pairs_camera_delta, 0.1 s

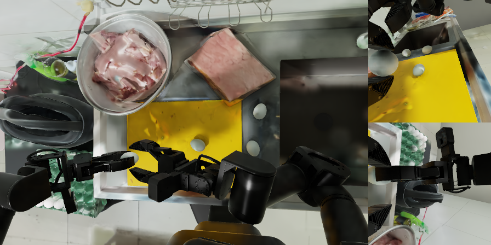R -141 101 687, -83 -11 54, 1 -98 -18, 60. L -169 111 748, 92 -13 36, -38 -20 90, 41. Camera 1081, -16 0 -99

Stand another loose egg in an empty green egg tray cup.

R: position x=+0 y=+0 z=+0 rotation rx=+0.0 ry=+0.1 rz=+0.0 grip=+1 | L: position x=-26 y=+26 z=-23 rotation rx=+0.2 ry=-0.2 rz=-0.1 grip=-6
